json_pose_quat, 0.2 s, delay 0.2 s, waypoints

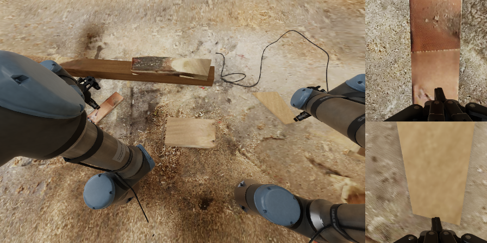R 393 -581 55, -1 0 -100, 51 -86 -1, 1. L 408 533 61, -1 -1 -100, -59 -81 1, 0. Camera 69 2 769, 36 4 -93, 6 -100 -2
{"right": {"position": [0.393, -0.581, 0.055], "rotation": [0.002, -0.964, -0.265, 0.003], "gripper": 0.001}, "left": {"position": [0.408, 0.533, 0.061], "rotation": [0.003, 0.951, -0.310, -0.002], "gripper": 0.000}}

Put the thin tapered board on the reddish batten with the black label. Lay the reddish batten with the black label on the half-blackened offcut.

{"right": {"position": [0.397, -0.581, 0.035], "rotation": [0.002, -0.965, -0.264, 0.003], "gripper": 0.073}, "left": {"position": [0.400, 0.540, 0.045], "rotation": [0.004, 0.951, -0.310, -0.001], "gripper": 0.067}}
